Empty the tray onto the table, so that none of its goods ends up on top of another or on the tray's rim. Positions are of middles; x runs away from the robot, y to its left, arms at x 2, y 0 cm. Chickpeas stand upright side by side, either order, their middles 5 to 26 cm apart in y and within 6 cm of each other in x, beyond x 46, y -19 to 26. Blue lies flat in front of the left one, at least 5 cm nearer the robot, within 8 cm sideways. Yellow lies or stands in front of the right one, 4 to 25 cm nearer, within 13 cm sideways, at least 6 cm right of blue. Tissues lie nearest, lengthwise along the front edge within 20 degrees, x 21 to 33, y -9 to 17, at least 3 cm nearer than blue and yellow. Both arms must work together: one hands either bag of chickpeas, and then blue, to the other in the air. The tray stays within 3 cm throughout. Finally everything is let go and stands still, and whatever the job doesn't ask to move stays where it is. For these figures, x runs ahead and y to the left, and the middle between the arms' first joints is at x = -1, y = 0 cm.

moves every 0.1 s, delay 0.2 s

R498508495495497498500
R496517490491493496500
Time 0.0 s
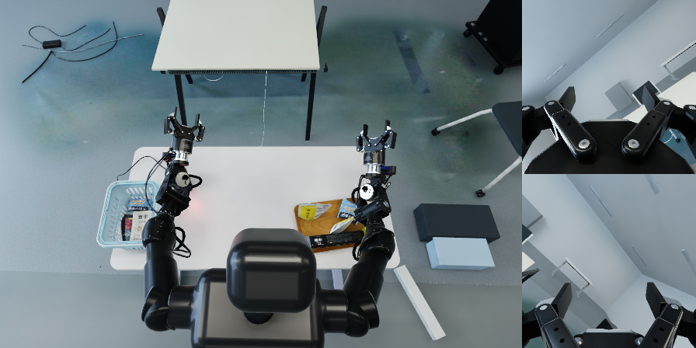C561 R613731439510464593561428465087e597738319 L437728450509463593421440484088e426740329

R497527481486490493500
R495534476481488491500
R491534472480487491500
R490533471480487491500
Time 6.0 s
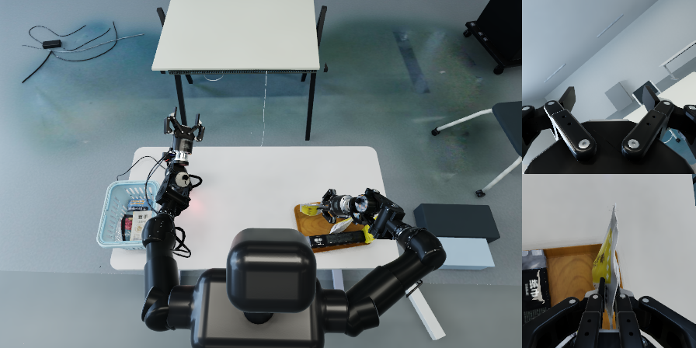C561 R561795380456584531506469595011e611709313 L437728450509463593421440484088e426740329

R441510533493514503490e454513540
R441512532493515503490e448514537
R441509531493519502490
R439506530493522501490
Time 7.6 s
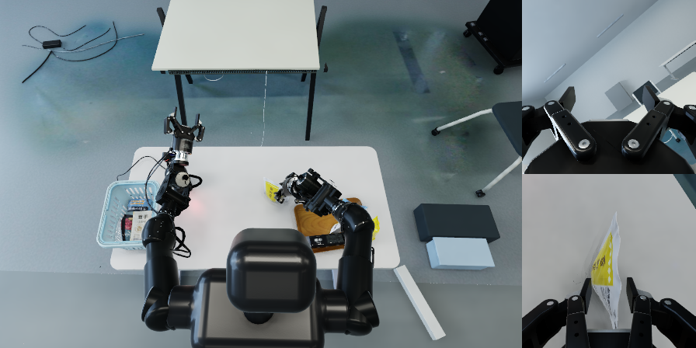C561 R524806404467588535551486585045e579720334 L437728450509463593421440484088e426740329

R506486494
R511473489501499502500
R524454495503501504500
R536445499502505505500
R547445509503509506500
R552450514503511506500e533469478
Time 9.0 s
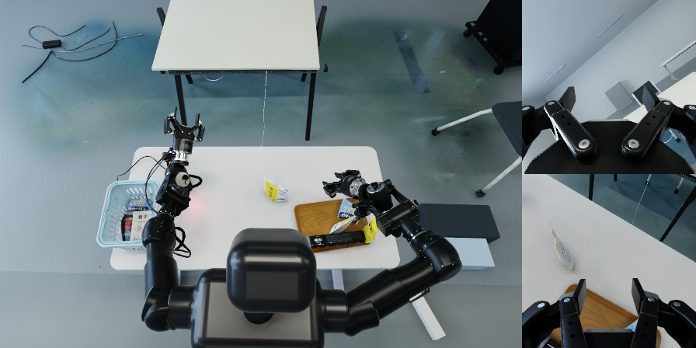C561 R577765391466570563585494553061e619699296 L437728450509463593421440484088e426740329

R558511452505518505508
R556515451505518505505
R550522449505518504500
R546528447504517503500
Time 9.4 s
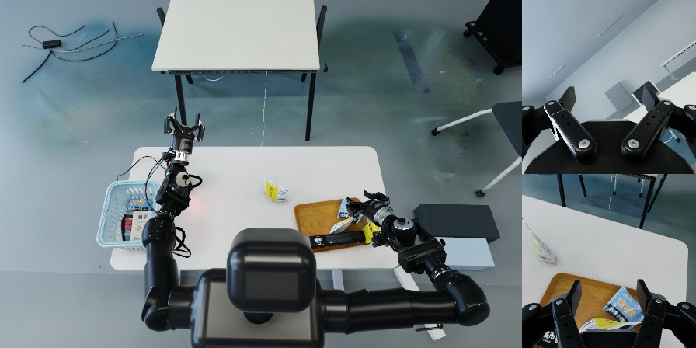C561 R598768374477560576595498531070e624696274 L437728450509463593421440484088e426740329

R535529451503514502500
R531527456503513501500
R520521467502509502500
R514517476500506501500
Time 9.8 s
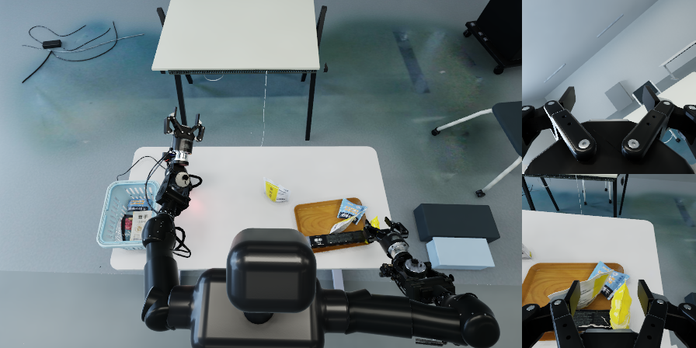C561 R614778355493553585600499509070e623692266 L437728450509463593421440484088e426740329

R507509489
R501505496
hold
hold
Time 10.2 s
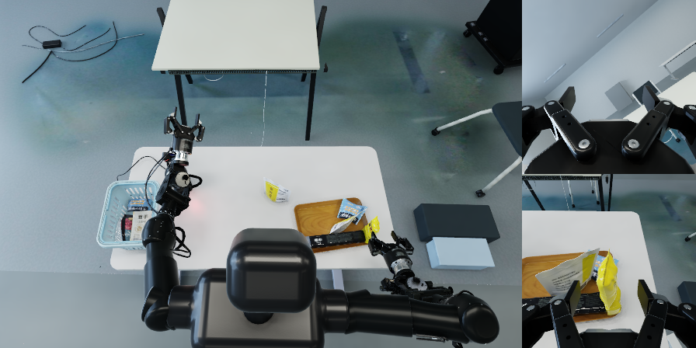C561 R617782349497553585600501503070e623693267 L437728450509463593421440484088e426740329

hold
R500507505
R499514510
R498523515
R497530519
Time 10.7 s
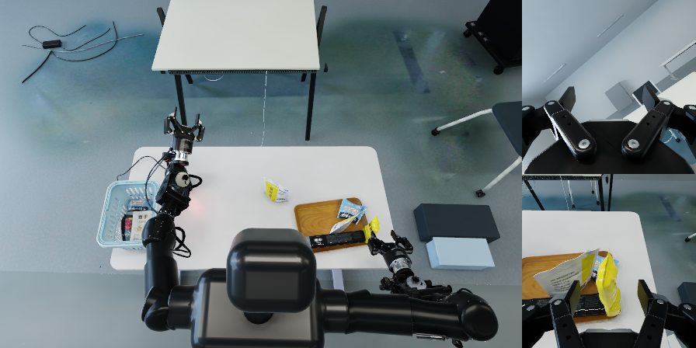C561 R618784351497552585600500503070e624695271 L437728450509463593421440484088e426740329

R496530519
R494527517
R496520512
R497514508
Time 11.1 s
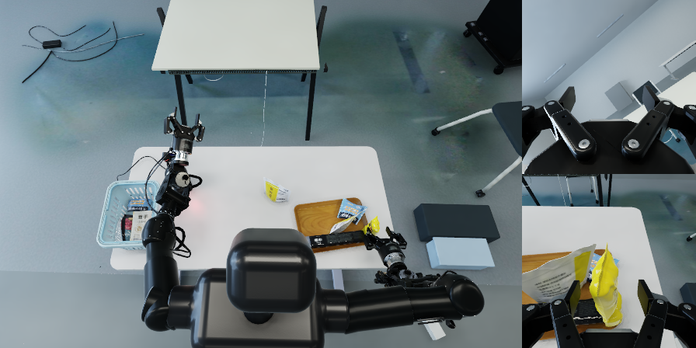C561 R618795358497552585600500503070e625703282 L437728450509463593421440484088e426740329

R499507504500499500460
R498503502500499500460
R500500501500500500460
R500500501500500500460
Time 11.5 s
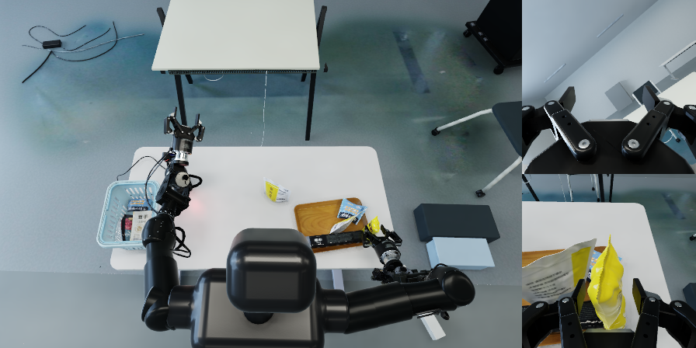C561 R617798360496553585600500504040e625706286 L437728450509463593421440484088e426740329

R501500500500500500472
R501500500500500500475
R500500500500500500475
R500500500500500500475
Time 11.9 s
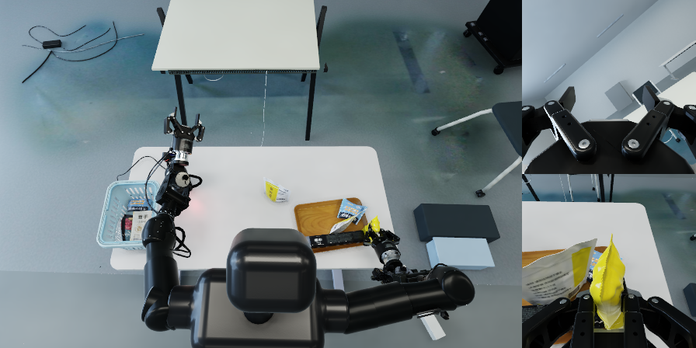C561 R617798360496553585600500504026e625706286 L437728450509463593421440484088e426740329

R502492500
R505485501
R510470502
R512459503
R511470503
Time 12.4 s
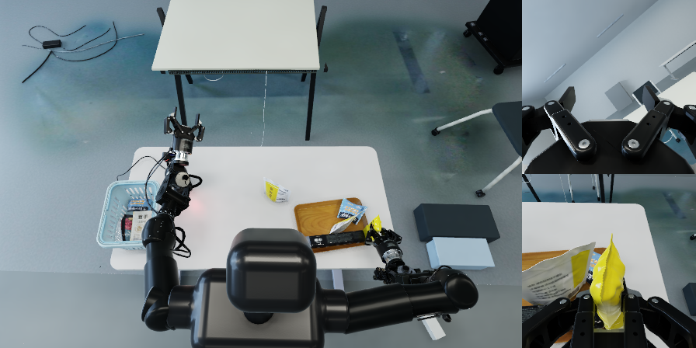C561 R618794360495554584600501505026e625703282 L437728450509463593421440484088e426740329

R506486502
R500498500
hold
hold
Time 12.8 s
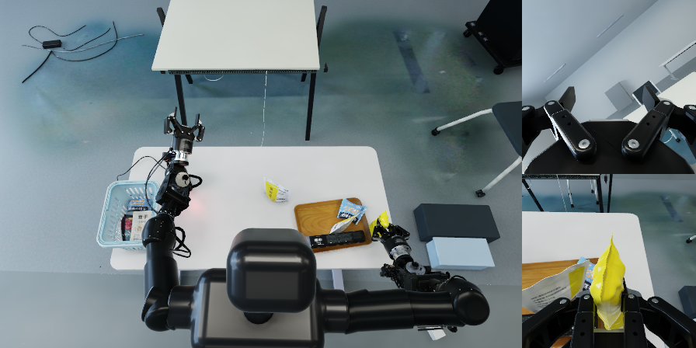C561 R621786361496553585600500504026e624697275 L437728450509463593421440484088e426740329

R495486503499499499490
R490472506497498499490
R486452512497497498490
R483440515495496497490
R478435517496495497490
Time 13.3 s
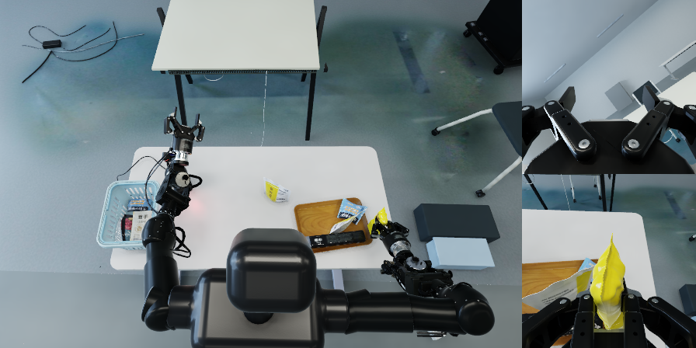C561 R616778362494559581600499508026e624695269 L437728450509463593421440484088e426740329

R475438518496495498490
R466446519495494498490
R458451521495492498490
R445469523496489499490
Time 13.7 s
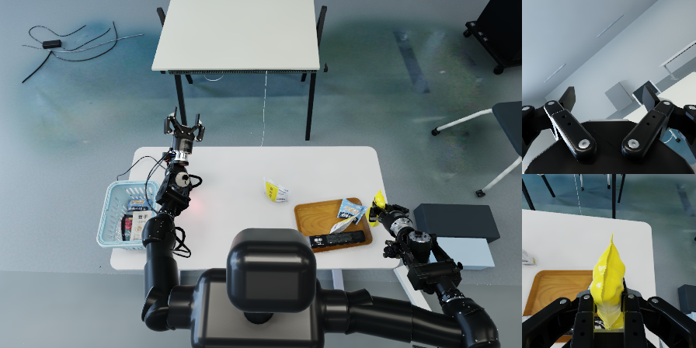C561 R607754369492567574599497514026e623694264 L437728450509463593421440484088e426740329

R440484524497489499490
R437507520497490500490
R438520519498490501490
R440533512498491502490
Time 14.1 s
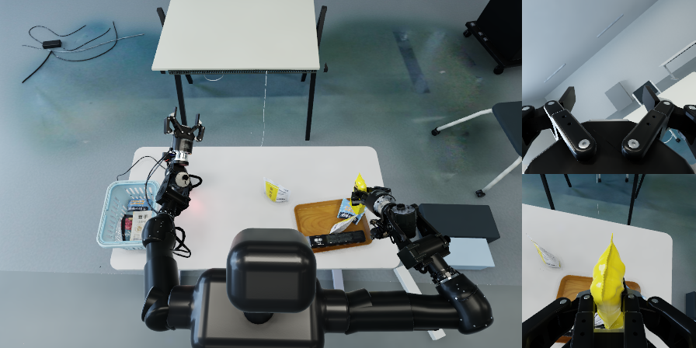C561 R585746378483570569596497526026e623696278 L437728450509463593421440484088e426740329

R443538510499492502490
R443542506499491502490
R443542504500491502490
R444543500502492503490
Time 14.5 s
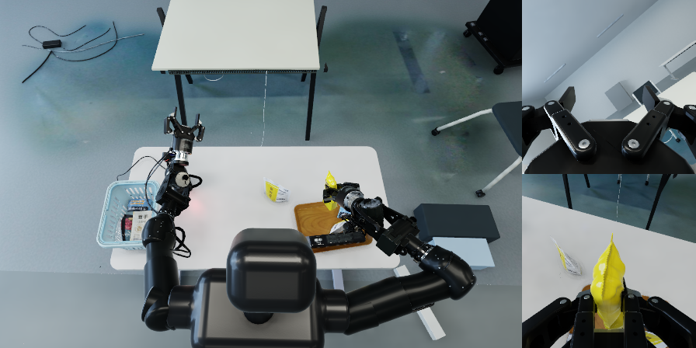C561 R562760384474570567593499537026e620700296 L437728450509463593421440484088e426740329

R445544498504492504490
R447547489506492505490
R449548483508493506490
R452549477507493507490
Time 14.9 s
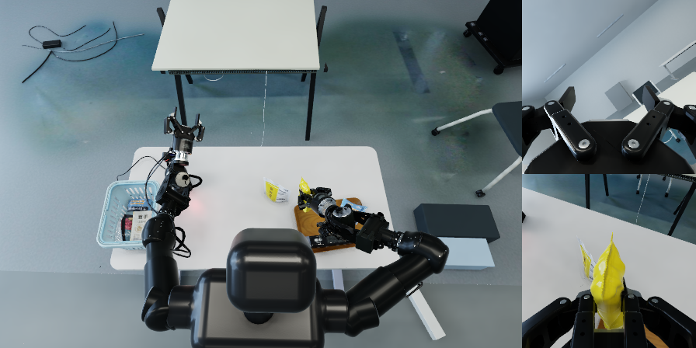C561 R542775386464561570589499546026e614711310 L437728450509463593421440484088e426740329

R455549476508493507490
R473541483504496504490
R487534489
R496519497e496520495
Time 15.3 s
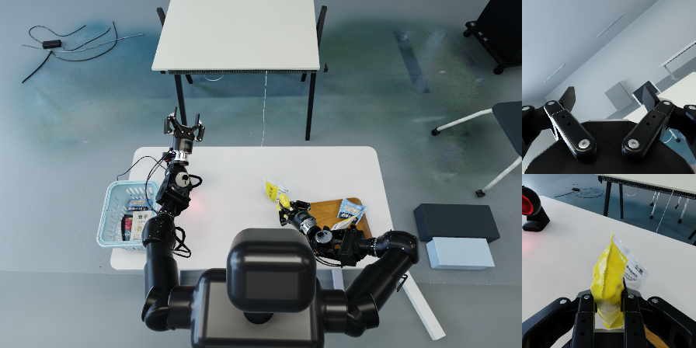C561 R526793378453550573585500553026e607727316 L437728450509463593421440484088e426740329

R497513497e499516494
R500509498500500500532
R500505499500500500532
R499502499500500500527
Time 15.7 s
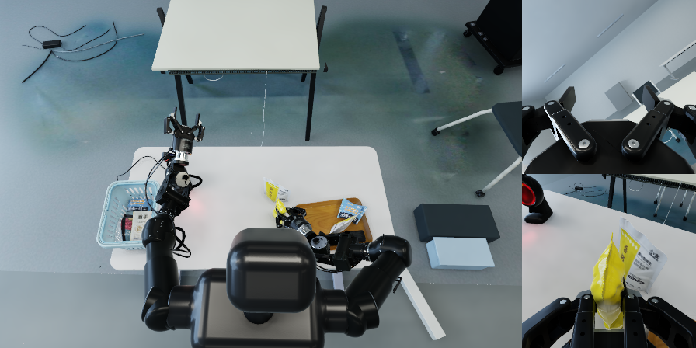C561 R525798378453549573584500554030e605733315 L437728450509463593421440484088e426740329

R499501499500500500508
hold
hold
R506492490499500500500
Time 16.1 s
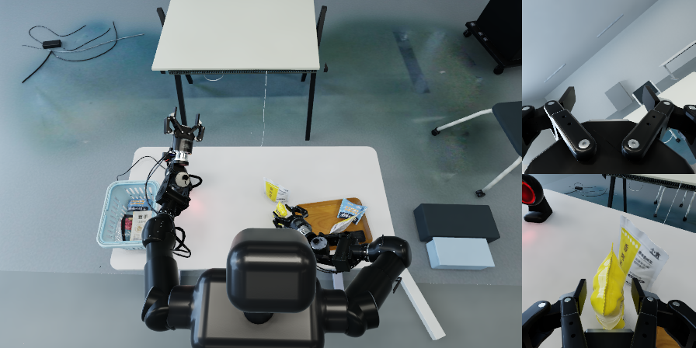C561 R525798378453549573584500554056e606732314 L437728450509463593421440484088e426740329

R512482482498500499500
R523481478499494492500
R530483478501487487500
R533494492505481483500e523466479
R533505504507478480500e514474485
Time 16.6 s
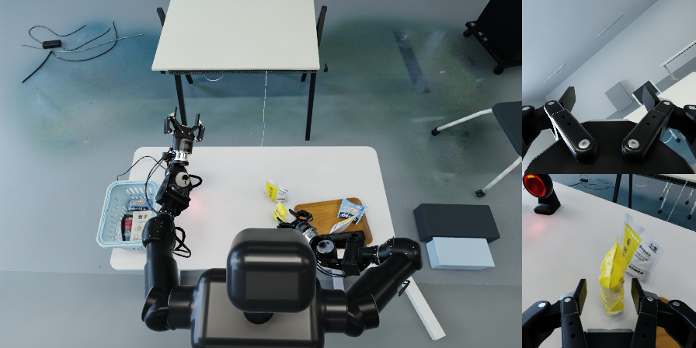C561 R531793368451555567578494563056e612725310 L437728450509463593421440484088e426740329

R542505509506479478500
R546497508505478478500
R553488510504479478500
R556484510503480478500
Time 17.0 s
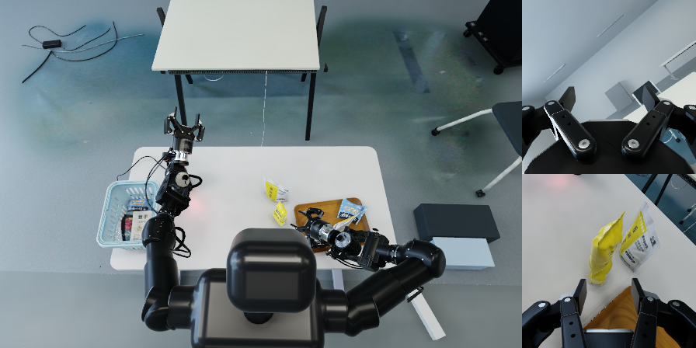C561 R544795367447567552545470584056e618712304 L437728450509463593421440484088e426740329

R558480511504480478500
R558478510503480478500
R558481509502480478505
R556484508502480478505
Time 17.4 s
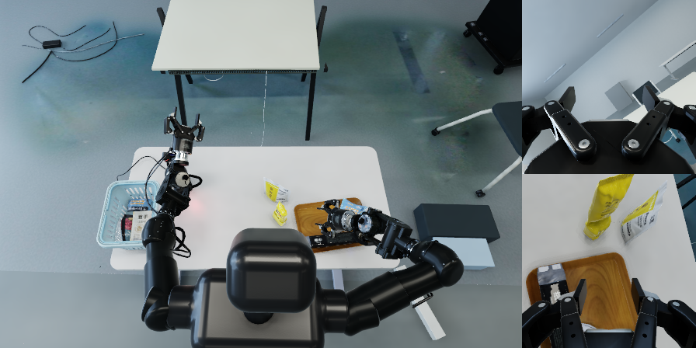C561 R567790367456582537503461592056e620702299 L437728450509463593421440484088e426740329

R555492507501480479500
R552497506500480480500
R545505504499483481500
R536507506499484483500
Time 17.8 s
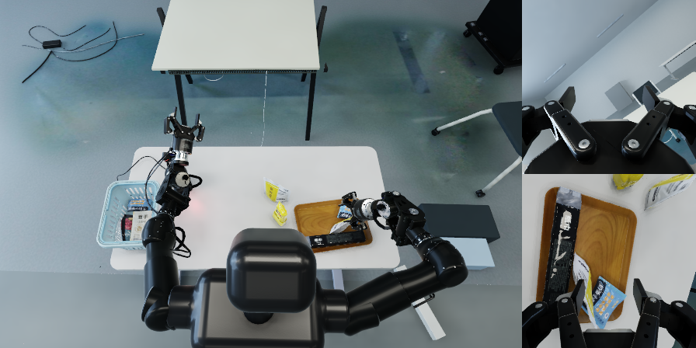C561 R591788368474593525463467587061e619697300 L437728450509463593421440484088e426740329

R524508504498488488500
R517507503499492492500
R508503502500496496500e493494508
R503502500e495494505
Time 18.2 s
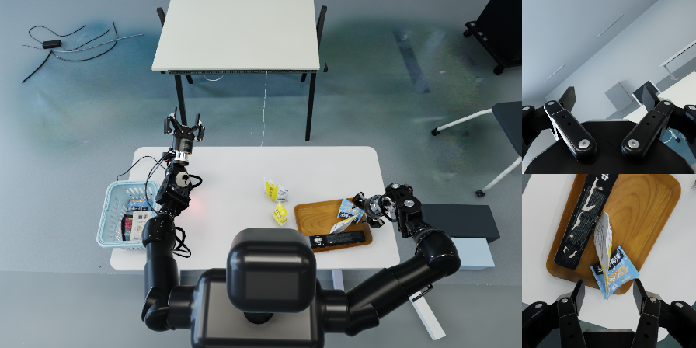C561 R603790369489597520443477579061e616695304 L437728450509463593421440484088e426740329

R498497504
R498498503
R499498502
R499498501
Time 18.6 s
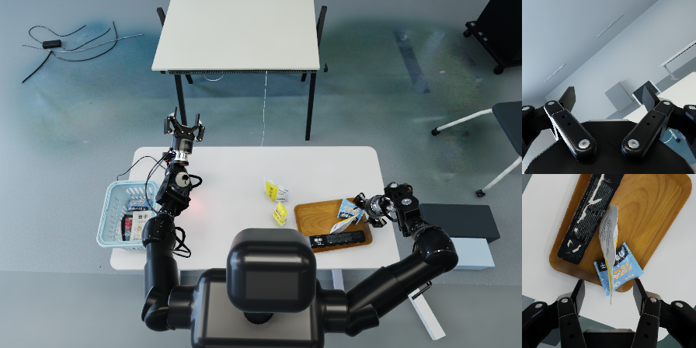C561 R604791369490598519442479579061e614694306 L437728450509463593421440484088e426740329

hold
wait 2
R498510502
R496521503
R496531503
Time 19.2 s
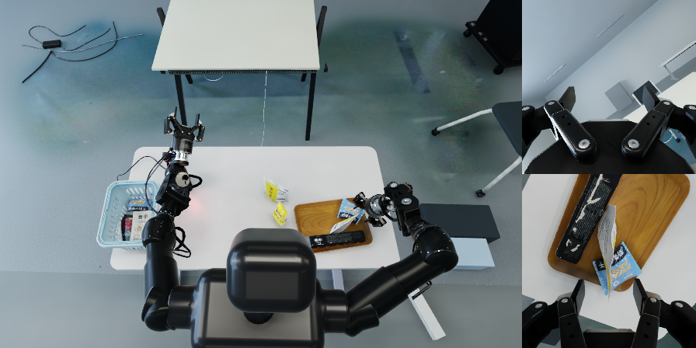C561 R603792370489597520442478578061e614695307 L437728450509463593421440484088e426740329

R497535503e486512522
R498529502e486509520
R497520502
R498510502500499500460
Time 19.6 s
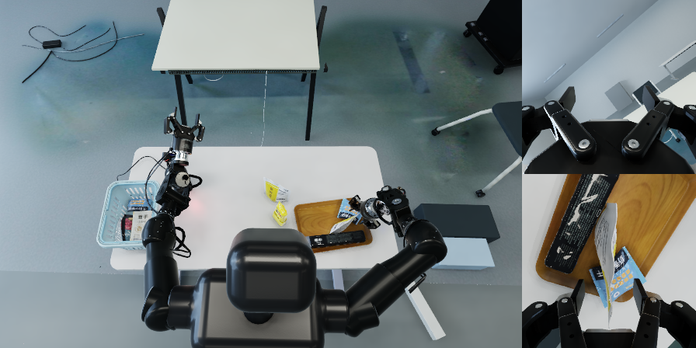C561 R602804371490598520442478579061e611698312 L437728450509463593421440484088e426740329

R500505499499500500460
R501501500500500500460
R501501499500500500470
R501501499500500500483
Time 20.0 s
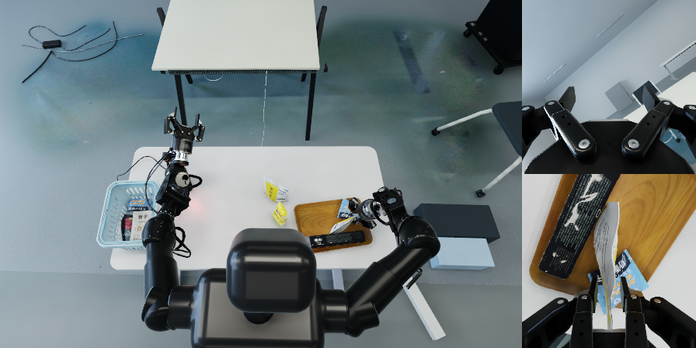C561 R601806372489597520442478578017e609700315 L437728450509463593421440484088e426740329

R501501499499500500492
R500501499500500500494
R500501500500500500495
R500500500500500500495
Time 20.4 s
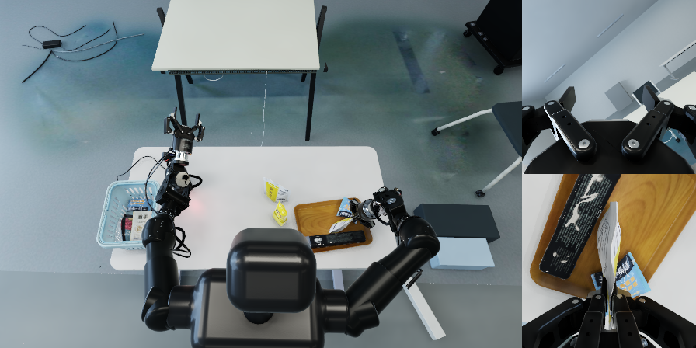C561 R601806372489597520442478578005e609700315 L437728450509463593421440484088e426740329

hold
R498493501
R496485502
R492470506
R490459509e494473496
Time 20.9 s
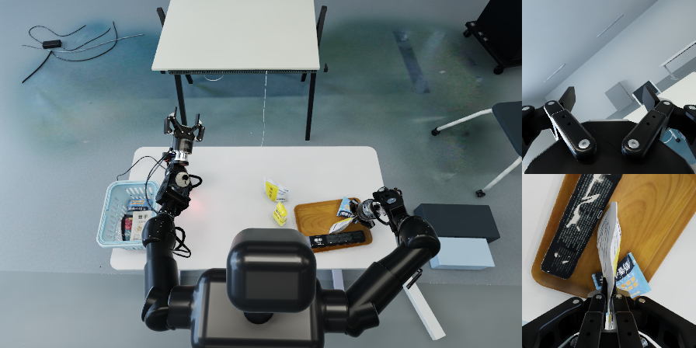C561 R601804372490598519442479578005e609698314 L437728450509463593421440484088e426740329

R493471509e493480499
R497488507
R497498501
R498499500
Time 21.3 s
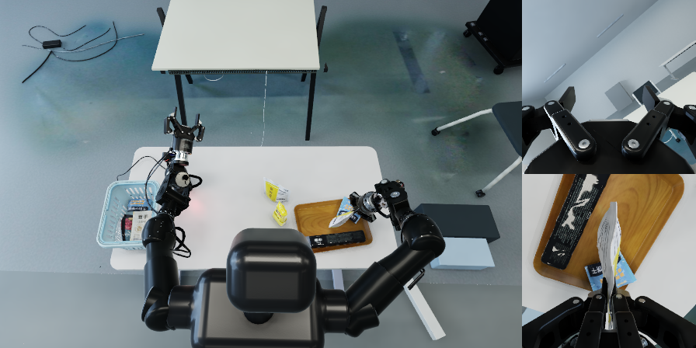C561 R599794374490598519442478578005e608692313 L437728450509463593421440484088e426740329

R499499501
R499499502
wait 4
R490491504504500505496 L505508491496502502500
R480482508507500509496 L511515483493505504500
R466471513512501515496 L514525470489508507500
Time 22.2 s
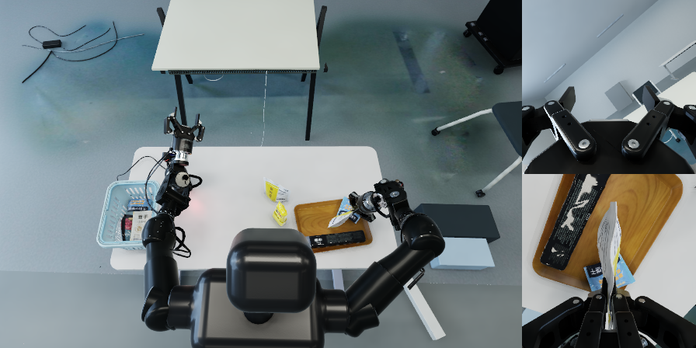C561 R597793375487597522442475578005e609691312 L439728449510465593422439486088e423741326

R455464517515502519496 L517532462485510509500
R450464518514502519496e506493487 L520532457483510509494
R447467518513502518496e502496494 L519530456483510508494
R442472518511501515496 L521527455484510508490
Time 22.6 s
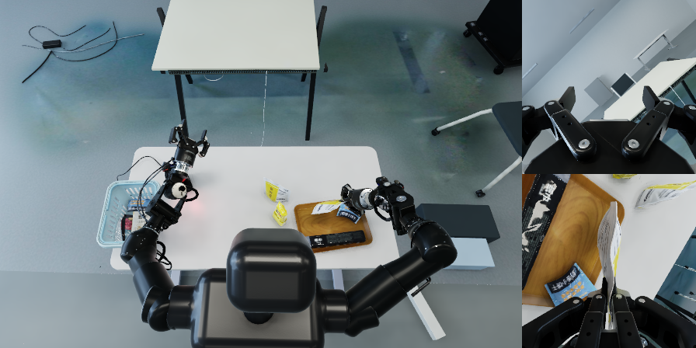C561 R579780382465585540453447571005e611689307 L447739435525486596428431509086e408742316

R440476516509501514496 L520526455483509508493
R437483514506500512496 L522524455483510507489
R436488513503500510496 L522523455483510507492
R433495512501500508496 L522524456483509507489
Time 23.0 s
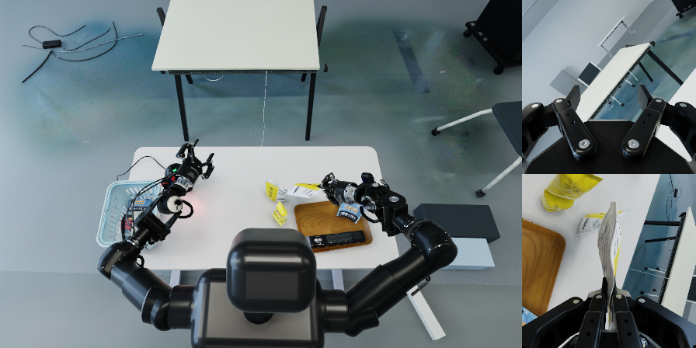C561 R555768391451569553469429563005e609689310 L457750417540513591439430537074e397738307

R431499510500500506496 L523523456483509507492
R432511504497499503496 L524524457483509506491
R433519501495500501496e463517532 L524523458484510505494
R441535492492500497496e460521530 L525525460483510505495
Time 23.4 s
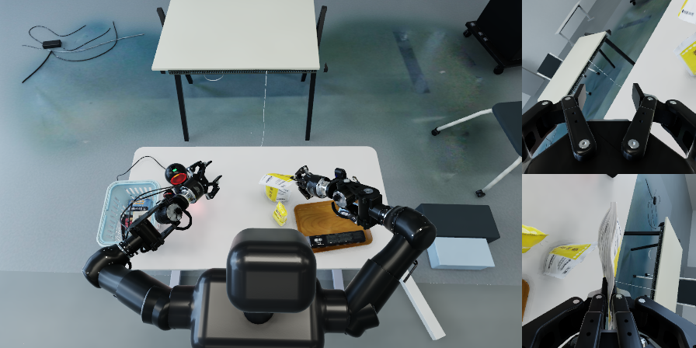C561 R529767397446564555477426563005e598692321 L466761398548540578452438562061e393732303

R448548484488500494496 L525527461483509505500
R459550482487500493496 L524523467485508503500
R465544482489499493496 L523521471487507502500
R477535486492500494496 L517515479491506502500e504492512
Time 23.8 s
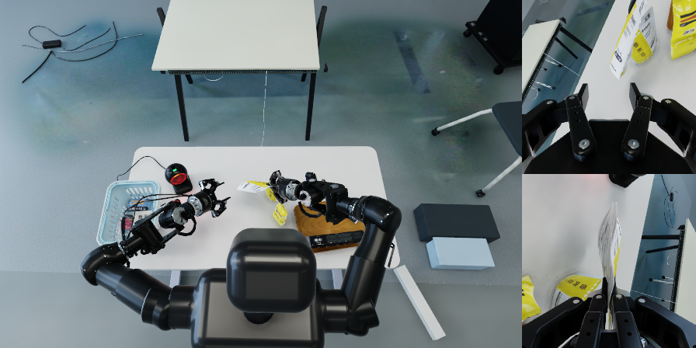C561 R509782394451574546474437573005e583698332 L476773382554561558465453581057e393730305

R481525489494500496496 L514511484493505501500e503489511
R490513495497500498496 L505502496
R496504497
hold
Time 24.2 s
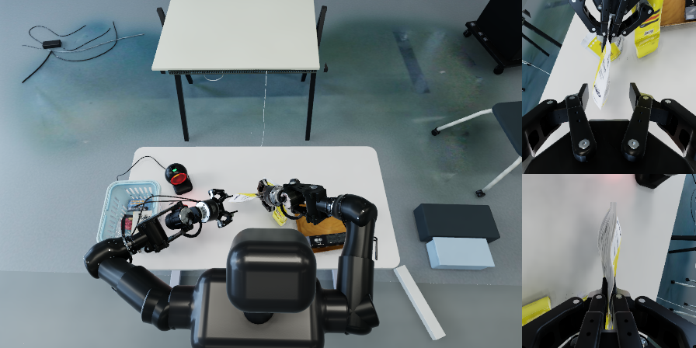C561 R501793390456581539471446579005e573703335 L481778375556567548471461588057e395728309

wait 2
L507507505
L513514511
L520519514500500499494
L523521517501500498494
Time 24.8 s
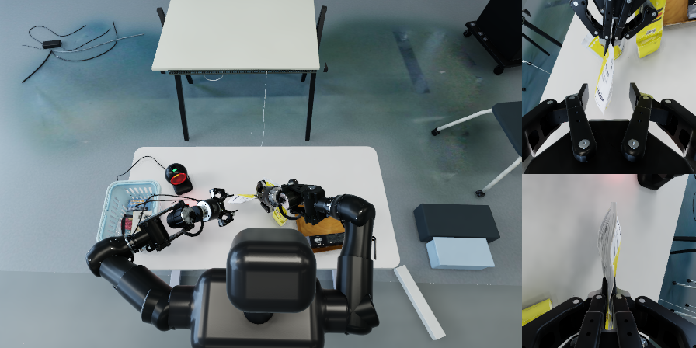C561 R501793390456581539471446579005e572704335 L483781377555568548471461587057e397730311

L520517512500500498494e516506517
L515512508e512499514
L508503506501500500460
L504500502501500500460
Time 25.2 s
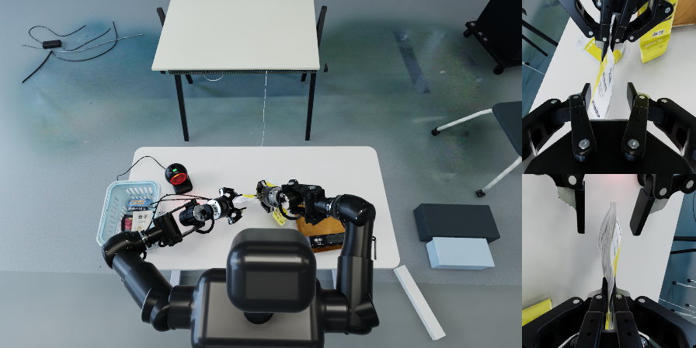C561 R501793389456581539471446579005e572704335 L490789382556567549470462587049e402734316

L502500500500500500464
L501500499500501500483
L501500499500501500490
L501500499500500500491
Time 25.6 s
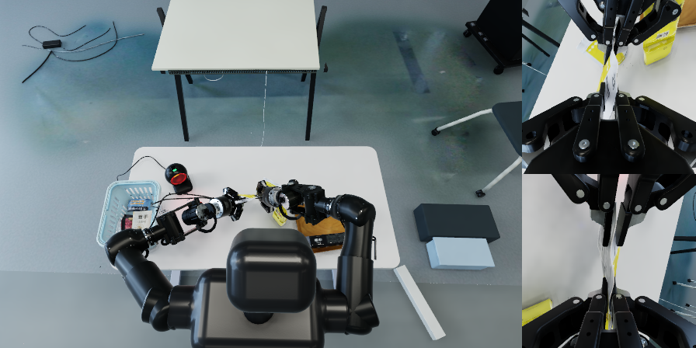C561 R502793389456581539471446579005e572704335 L490789383556566550470461587010e404734318

L501500499500500500492
L501500499500500500492
hold
hold
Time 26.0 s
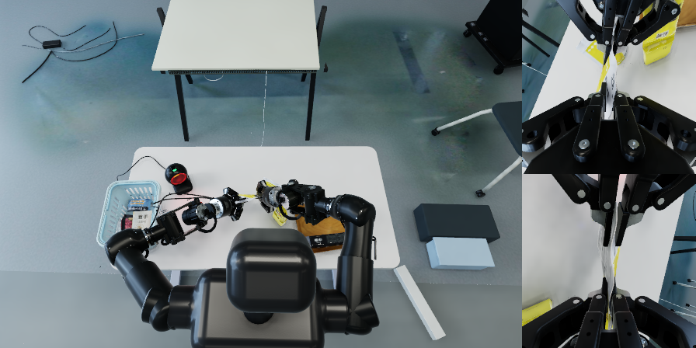C561 R502793389456581539471446579005e572704335 L490788383556566550470461587009e404734318

hold
hold
R500500500500500500532
R500500500500500500532
R500501500500500500524
R500501500500500500506
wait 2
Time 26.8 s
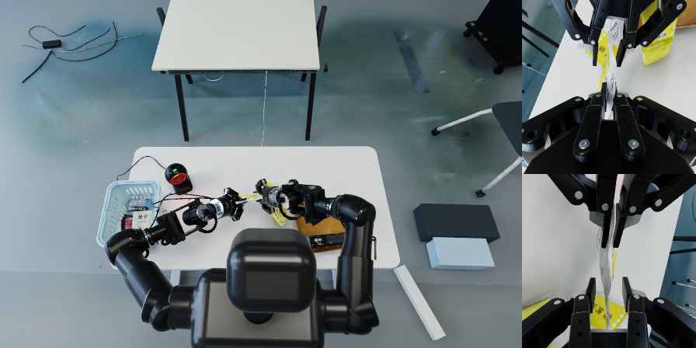C561 R501793390456581540471446579035e573703335 L491788383556566549470461587008e404734318

hold
R507487494499499502500
R514474488499498503500
R532462501496503501500 L492506511497497494493
R544457513493507499500 L484512520494494488493
R557471524494512498508 L470523532490489481493
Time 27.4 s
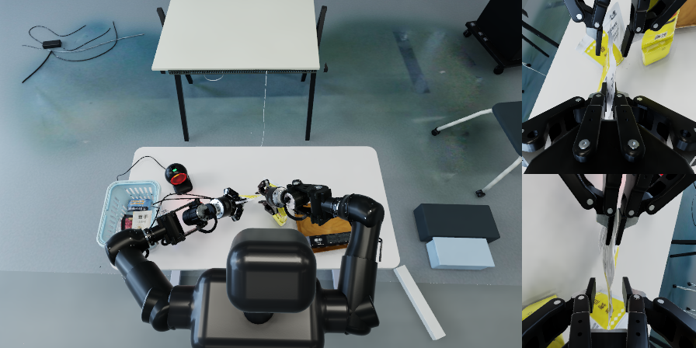C561 R507786386454582535471449581035e579699333 L491789384559565549468464587008e404735317

R564489527493515496508 L464529538488486476494
R568509518492517496517 L462529537489486478494
R566517512493517497513 L468524531491489480494
R568527503492516497520 L483519518495494489494
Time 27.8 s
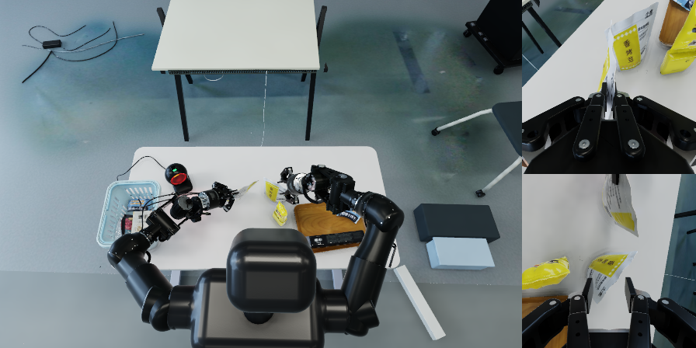C561 R531780394465587534485459590046e588694329 L478798398569552550446490584008e406740315

R566529501494515497513 L495518506498498497494
R565532497494515498518 L504511499
R565532496494516498512 L502510499e503498504
R566533494494517498515e512513496 L501505499500500500537e501495504
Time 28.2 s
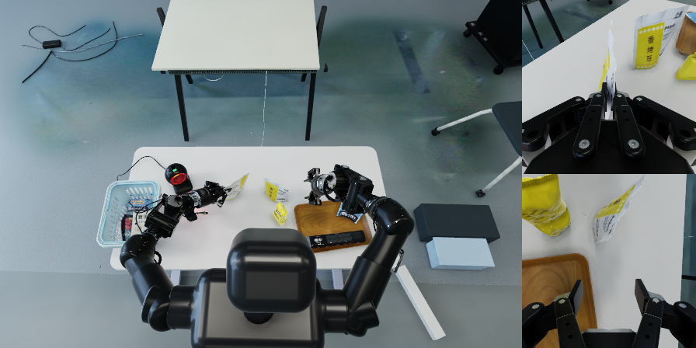C561 R558791394475592532504468595069e595698326 L473804403571547552441499581008e410745317

R564533492494516498510e509514497 L500499502501500501537
R564532490495517497509 L500498502500500501528
R563532488496518498504 L500498501500500500509
R558530486496517498500 L493494495
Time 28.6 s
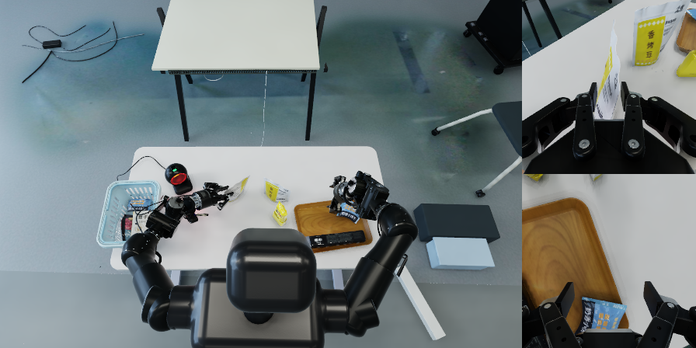C561 R583804391485594529525475594085e599704324 L474806403571548552441500581042e410744317

R552526486497516498500 L485489489
R538520489498512498500 L472484482
R528515491498508498500 L465479477
R514507495499504500500 L466471477
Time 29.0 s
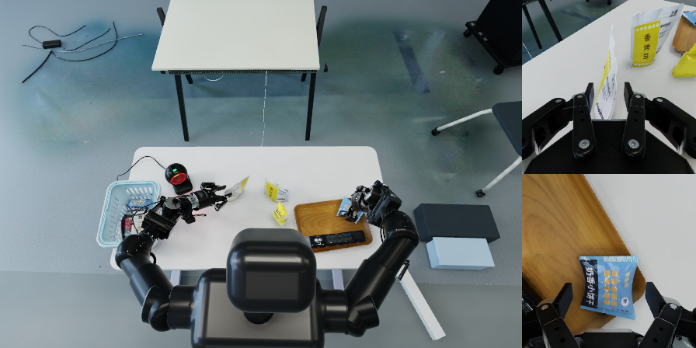C561 R604815386493596527544478587086e603711322 L470801399572547551442500581043e404740313

R504502498 L471465478e469465477
L479470483e478469483
L483477489
L491488495
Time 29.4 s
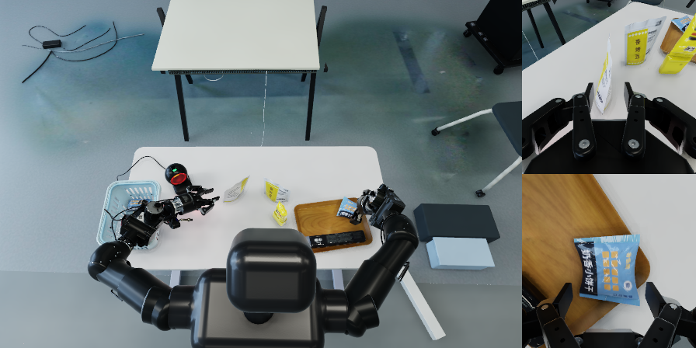C561 R607817385494596527547479586086e604713322 L459789390572547552441500581043e394732305

L496496499
hold
hold
R499508502500499500500
